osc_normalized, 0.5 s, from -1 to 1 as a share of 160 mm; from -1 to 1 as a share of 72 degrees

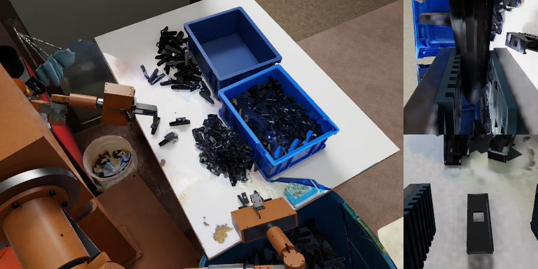R 437 -288 44, 29 72 -63, 92 -38 -1, 44. L 374 127 110, 78 -55 -32, -30 13 -95, 11. Camera 113 -465 988, 32 40 -86, 78 -63 0

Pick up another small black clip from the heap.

[-0.009, -0.011, 0.053, -0.166, 0.066, 0.006, 0.00, -0.002, -0.011, 0.008, -0.011, 0.005, 0.004, 1.00]
